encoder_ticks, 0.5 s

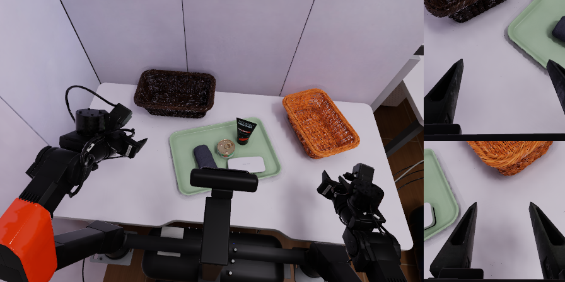R joints 1 47 -28 9 1 16, 207 -333 152, 89 -4 -46, -16 -96 -23, 51. L joints -10 66 -64 33 -7 16, 257 265 225, 76 -26 -60, -44 -88 -16, 80. Camera -140 16 855, 53 3 -85, 8 -100 2
2064,2577,1731,2151,2055,2227,51,1938,2804,1318,2424,1967,2226,80

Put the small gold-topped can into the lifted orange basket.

2051,2673,1684,2159,2052,2413,50,1882,3025,1109,2534,1861,2375,80
